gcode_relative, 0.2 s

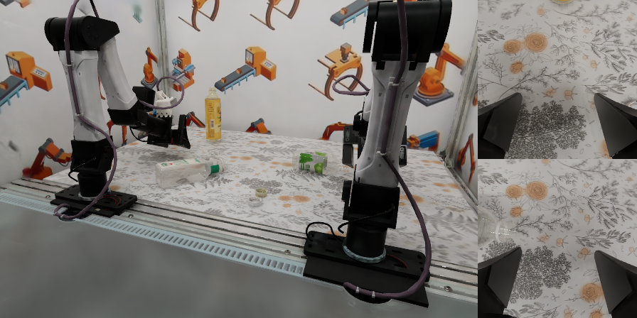R 353 -324 63, 87 -7 -48, -2 -99 11, 96. L 370 305 42, 89 -15 -43, -11 -99 12, 96. Camera -505 -263 358, 88 34 -34, 36 -93 0

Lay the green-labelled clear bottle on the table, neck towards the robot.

T1 G91 G1 X-10.7 Y17.6 Z25.3 A-5.4 B6.3 C9.2 S96.0
